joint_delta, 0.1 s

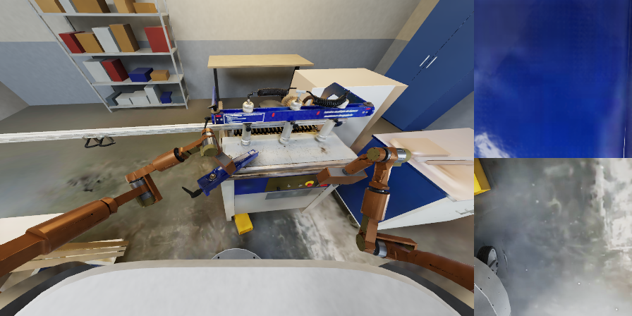R joints 117 -81 -63 -117 15 132 -3, 469 -454 35, 18 0 -98, 1 -100 0, 84. L joints 28 94 -42 -88 -41 101 -29, 557 56 47, 17 -18 -97, -74 -67 0, 78. Base. Camera 121 2 626, 67 -1 -75, 0 -100 1

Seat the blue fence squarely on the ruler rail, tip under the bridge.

L513508495484530520425459 B500500500
